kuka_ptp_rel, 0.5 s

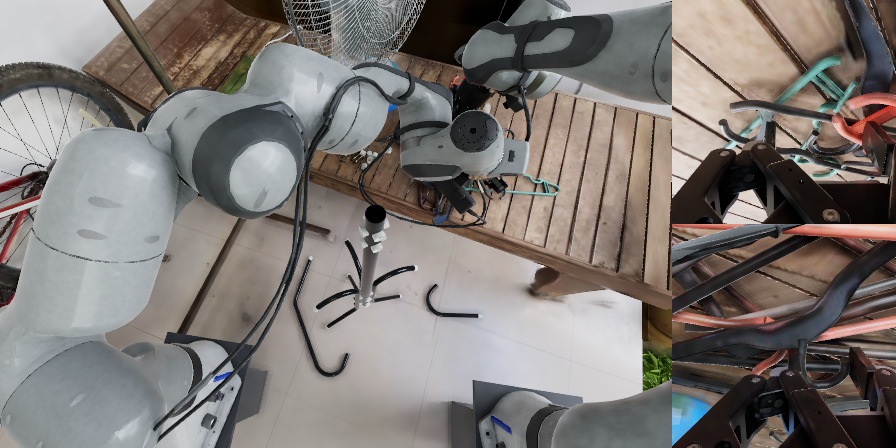R joints -12 49 26 -89 1 134 -94, 683 -153 378, -6 35 -94, -99 -16 0, 40. L joints -23 58 -26 -85 61 162 -36, 552 -260 366, 36 -35 -86, 76 64 6, 65. Camera 69 1 1067, 40 12 -91, 15 -99 -6

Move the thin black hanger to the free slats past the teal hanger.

R: PTP_REL {A1 3.18, A2 2.65, A3 -0.51, A4 5.95, A5 -0.59, A6 -2.22, A7 2.19}
R: GRIP(0.1)
L: PTP_REL {A1 0.01, A2 0.01, A3 -0.04, A4 0.04, A5 -0.04, A6 -0.04, A7 0.06}
L: GRIP(65.3)
